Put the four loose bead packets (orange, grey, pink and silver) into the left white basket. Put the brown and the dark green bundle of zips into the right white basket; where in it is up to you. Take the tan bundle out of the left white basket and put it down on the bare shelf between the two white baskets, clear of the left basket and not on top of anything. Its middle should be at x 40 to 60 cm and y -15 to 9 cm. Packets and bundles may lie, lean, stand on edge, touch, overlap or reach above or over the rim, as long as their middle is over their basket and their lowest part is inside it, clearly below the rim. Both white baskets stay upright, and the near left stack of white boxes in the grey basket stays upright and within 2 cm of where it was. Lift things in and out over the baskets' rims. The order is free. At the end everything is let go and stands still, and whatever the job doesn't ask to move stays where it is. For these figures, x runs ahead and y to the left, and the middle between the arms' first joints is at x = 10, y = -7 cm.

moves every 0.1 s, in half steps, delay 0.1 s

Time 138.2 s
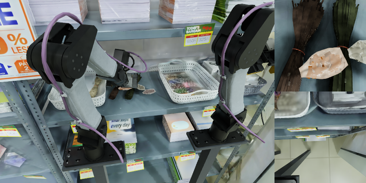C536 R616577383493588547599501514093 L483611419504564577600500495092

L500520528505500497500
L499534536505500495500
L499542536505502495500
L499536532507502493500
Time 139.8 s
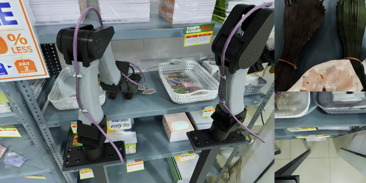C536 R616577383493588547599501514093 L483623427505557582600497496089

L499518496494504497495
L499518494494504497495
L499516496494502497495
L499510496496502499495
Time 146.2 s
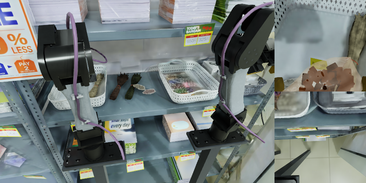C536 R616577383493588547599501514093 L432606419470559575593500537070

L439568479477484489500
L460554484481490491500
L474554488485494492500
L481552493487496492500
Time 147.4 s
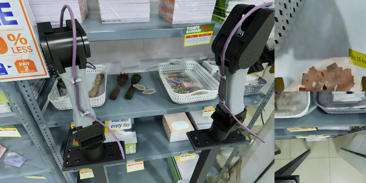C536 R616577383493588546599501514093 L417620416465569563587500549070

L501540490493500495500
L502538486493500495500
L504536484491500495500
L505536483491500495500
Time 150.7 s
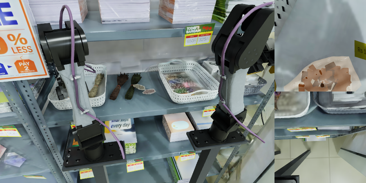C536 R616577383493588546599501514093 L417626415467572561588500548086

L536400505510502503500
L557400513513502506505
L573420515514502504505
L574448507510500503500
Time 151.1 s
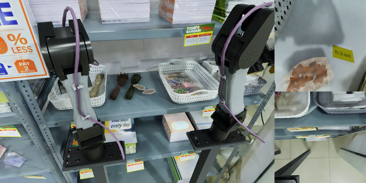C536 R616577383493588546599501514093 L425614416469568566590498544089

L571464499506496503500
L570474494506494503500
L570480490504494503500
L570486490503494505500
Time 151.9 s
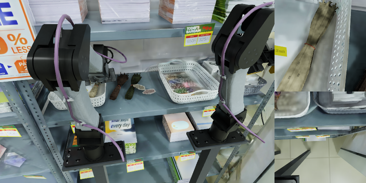C536 R616577383493588546599501514093 L455607420476563574595498532090

L561490495502494510500
L561492497500494510500
L562496501500494510500
L564492508501496508500
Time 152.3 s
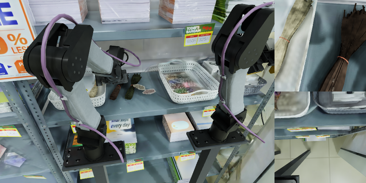C536 R616577383493588546599501514093 L469608419478563575596502526090

L565492510503496507500
L565494510503494507500
L566498508503494505500
L566504508503494505500
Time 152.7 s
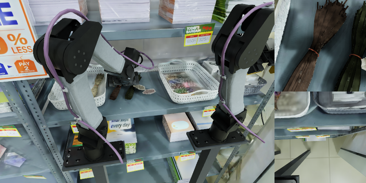C536 R616577383493588546599501514093 L481610420481563575598504521090

L566506508506494503500
L566508508506494503500
L568510508506494501500
L569510512508494499500
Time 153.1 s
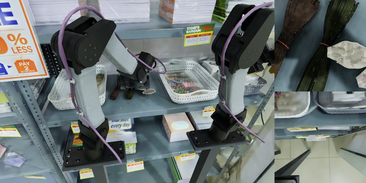C536 R616577383493588546599501514093 L496615419484565574599505516090

L567508512508494499500
L543500513508492499500
L534494513510492498500
L530492515510490498500
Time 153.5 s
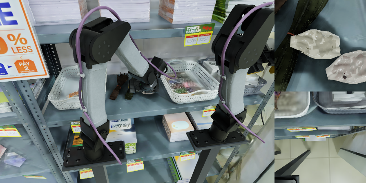C536 R616577383493588546599501514093 L507620419487566574599505513090

L534496515510492500500
L534496515510494500500
L524492514510494500500
L520488515512492500500
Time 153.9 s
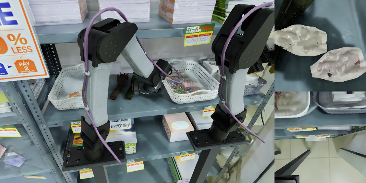C536 R616577383493588546599501514093 L512622419488567573599504513090

L520486517512492498500
L522486517512492498500
L520486515512492498500
L520486515512494498500
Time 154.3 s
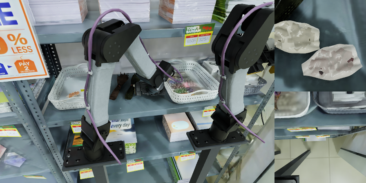C536 R616577383493588546599501514093 L514624419489567573599503513090

L516484515512494500500
L510482516512492500500
L507480517512492500500
L506478517512492500500
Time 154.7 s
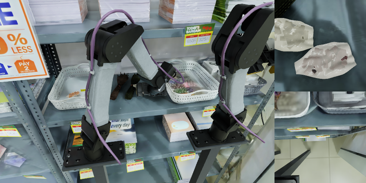C536 R616577383493588546599501514093 L516625419489567574599503512090

L504480515512492500500
L504480515512492500500
L502482512510494501500
L501488508506496501500
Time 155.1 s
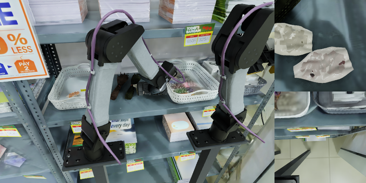C536 R616577383493588546599501514093 L516623420488565575599502514090

L499494504
hold
hold
hold
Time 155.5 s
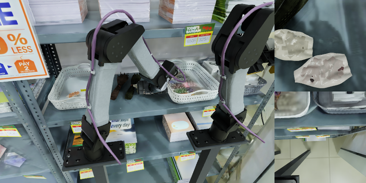C536 R616577383493588546599501514093 L517622421487563577599502516090

hold
L498514512
L496526524
L496524524
L495524521
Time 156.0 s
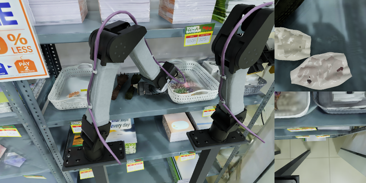C536 R616577383493588546599501514093 L517624422486563577599502516090

L495522519
L498518516
L498522512
L497520508
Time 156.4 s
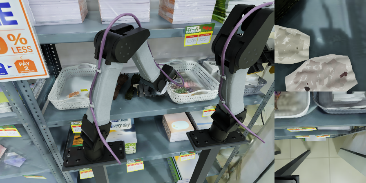C536 R616577383493588546599501514093 L517628424486562577599502517090

L497518506
L493516505
L493514503
L492514501496502501495
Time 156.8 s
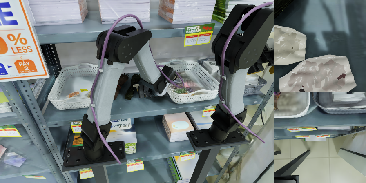C536 R616577383493588546599501514093 L517629424486561578599501516090

L490514500494504501495
L490512500494502501495
L492510501496504501495
L492510501496504501495
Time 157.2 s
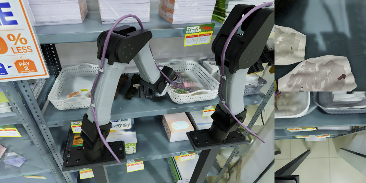C536 R616577383493588546599501514093 L517629425486561578599501517084

L492510499496504501495
L495510495496502501495
L495510493496502501495
L497510493496502501495
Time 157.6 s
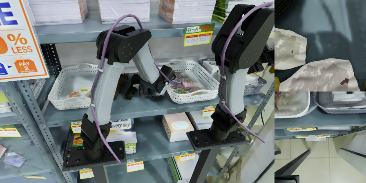C536 R616577383493588546599501514093 L517629425487562577599501516078

L495508493498500502495
L497506495498500502495
L496502497500500500495
L498502498500500500495
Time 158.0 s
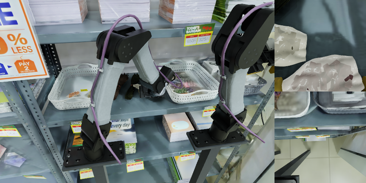C536 R616577383493588546599501514093 L517630425488563577599501515071

L498502498500500500495
L498502498498498502495
L498502498498498502495
L496502497498498502508
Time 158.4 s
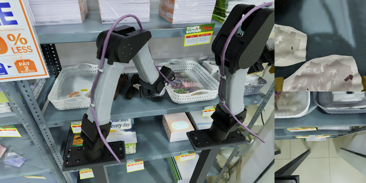C536 R616577383493588546599501514093 L517630425488563577599501515069

L498492498
L498482500
L498482500
L498482500
L498482500
L498482500
L498482500
L498482500
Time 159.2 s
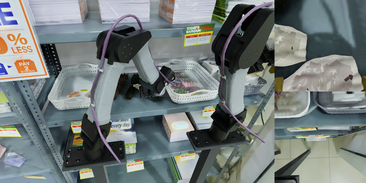C536 R616577383493588546599501514093 L517630425488563577599501515069

L500482500
L502484502
L503486505
L505488507505500497500
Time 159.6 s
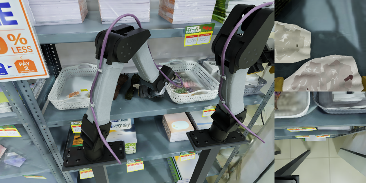C536 R616577383493588546599501514093 L516630424486565575599504515069

L505488507507500495500
L507488507507500495500
L507488507507500495500
L505490507505500495500
L505492507505500497500
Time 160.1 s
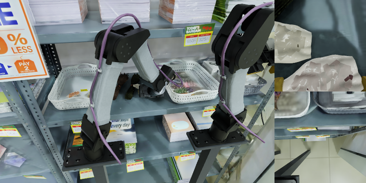C536 R616577383493588546599501514093 L516630424486565575599504515069

L505494507
L503496505
L503496505
hold
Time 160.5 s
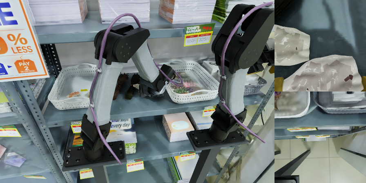C536 R616577383493588546599501514093 L516629424487564576599503515069

hold
hold
hold
L500478500500500500505
L500456500
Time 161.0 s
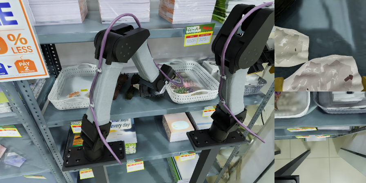C536 R616577383493588546599501514093 L516629424487563576599502515069

L478426499502498500500
L454408495503496505500
L427426489501494508500
L409456484498492514500
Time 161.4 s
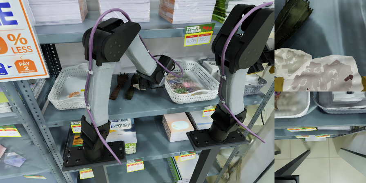C536 R616577383493588546599501514093 L515614426489559580598495517069

L399490475493492519500
L419518472487496520500
L421518474489496519500
L420510478491498517500
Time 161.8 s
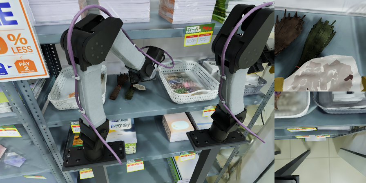C536 R616577383493588546599501514093 L504606427485555582597494522069

L408504478494496515500
L432504484494498511500
L440504485497500508500
L437508486495502505500
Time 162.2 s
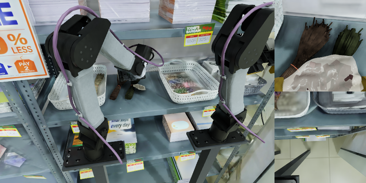C536 R616577383493588546599501514093 L489603425477553581596499528069

L421506484497500506500
L443504489
L449504492497504504500
L447510492498504502500
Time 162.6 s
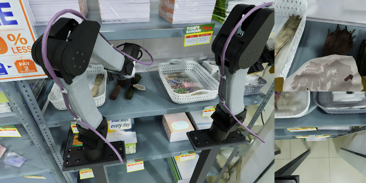C536 R616577383493588546599501514093 L477601424471552580594500533069

L427512489496500501500
L449512490
L453512493496506501500
L451518493496506499500
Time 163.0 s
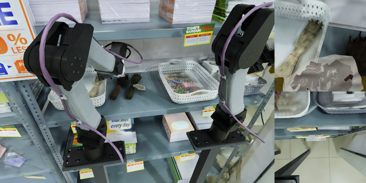C536 R616577383493588546599501514093 L465599423467551579592501538069

L431522490494504499500
L451520491494506499500
L458522494494508497500
L455526493492508497500
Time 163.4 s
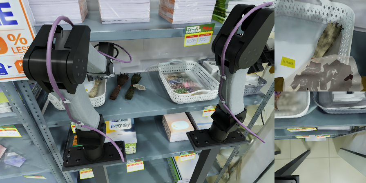C536 R616577383493588546599501514093 L453600422463552577590501543069

L437532490491506495500
L455528493492506497500
L462534494491510495500
L460542496489510494500
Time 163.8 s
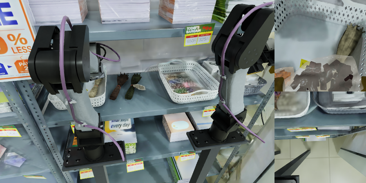C536 R616577383493588546599501514093 L440601420460554574588501547069

L442550493487508492500
L458548496487508494500
L465550501487510492500
L463548505489512492500
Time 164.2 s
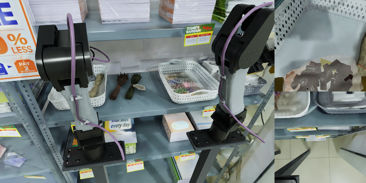C536 R616577383493588546599501514093 L429605417458558570586501551069

L449552504489508492500
L458536508493508493500
L475532518497512495500
L486530524501514496500
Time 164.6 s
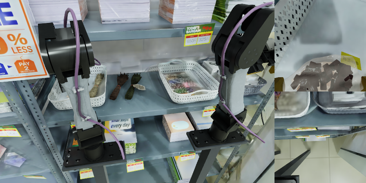C536 R616577383493588546599501514093 L420612414458564564585502553069

L487538522499512496500
L487536518499510496500
L491528519501510496500
L497522522503510496500
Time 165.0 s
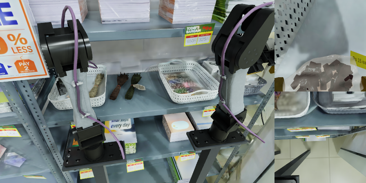C536 R616577383493588546599501514093 L417617414460567563585502552069

L503520521505510497500
L507522521504510499500
L507524517502510498500
L510530514501510496500
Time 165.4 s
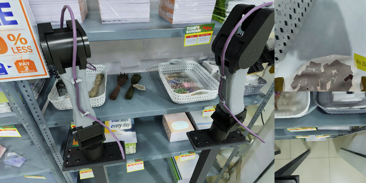C536 R616577383493588546599501514093 L416619416460566564585502552069

L511530510501510496500
L513526508501510496500
L513524506499510496500
L514526502499508496500
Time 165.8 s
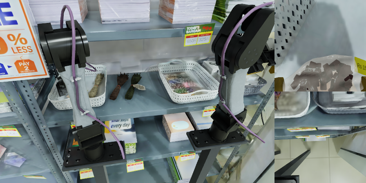C536 R616577383493588546599501514093 L415620417460565565585502552069

L516528500497508493500
L516528500497508493500
L514526498495508493500
L511518496497506495500
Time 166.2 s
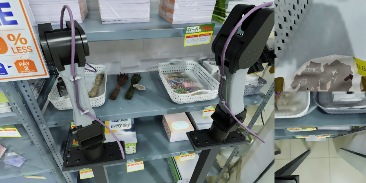C536 R616577383493588546599501514093 L416621418461565565586501550069

L507510497
L503506496
hold
hold
